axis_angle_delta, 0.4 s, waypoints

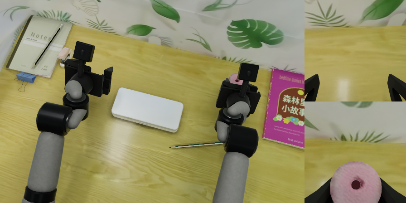R 581 -203 77, 83 0 -55, 0 -100 0, 46. L 543 192 104, 83 -9 -56, -11 -99 0, 79. Camera 209 -34 804, 35 7 -94, 20 -98 0

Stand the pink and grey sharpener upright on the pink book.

right position: -2.5 -14.8 0.4; rotation: 0.00 -0.02 -1.00 15.1; gripper: 4.1
left position: 0.0 0.0 0.0; gripper: 8.0
